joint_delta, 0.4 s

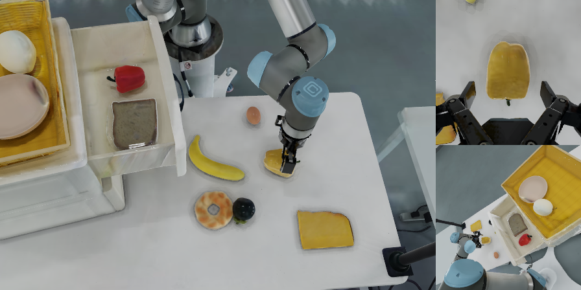R joints 158 -113 -107 -50 90 141, 338 472 68, 1 0 -100, -95 -30 -1, 88. Camera 830 466 999, -42 -17 -89, -42 91 3

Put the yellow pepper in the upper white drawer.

R501488493519500501501
